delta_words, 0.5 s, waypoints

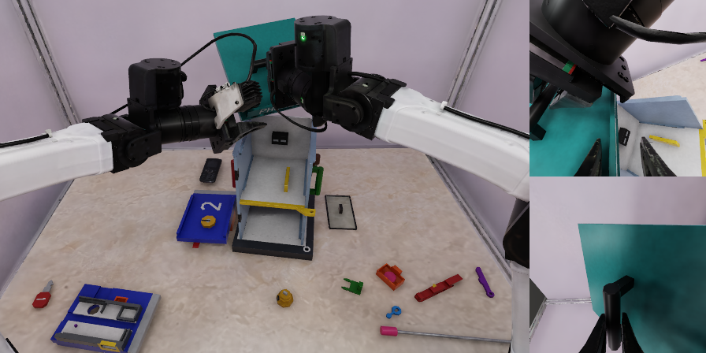R 17 246 615, -34 11 93, 10 99 -8, 14. L -14 315 544, 86 16 49, 29 63 -72, 37. Camera 664, 0 65 76, 100 0 0

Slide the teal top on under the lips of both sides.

R right 0 tipaway 0 close 14 L right 17 up 10 away 7 tipaway 1 tipright 1 open 1
